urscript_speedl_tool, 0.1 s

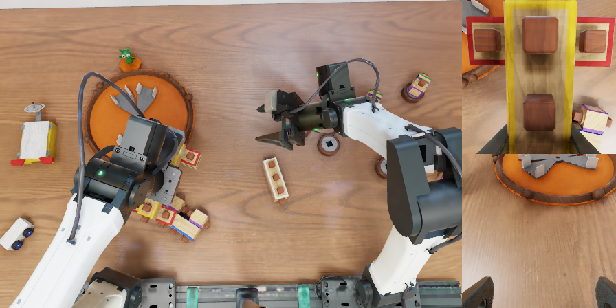R 66 795 340, -87 49 7, 6 -3 100, 67. L -137 730 203, 12 94 32, 93 1 -36, 31. Camera 887, 0 95 32, 100 0 0

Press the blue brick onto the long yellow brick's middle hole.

speedl(in_tool([0.161, -0.238, 0.035, -0.12, -0.53, 0.25]), a=5) # right
rq_move(40) # right
speedl(in_tool([-0.003, 0.005, 0.002, 0.00, 0.00, 0.00]), a=5) # left
rq_move(255) # left
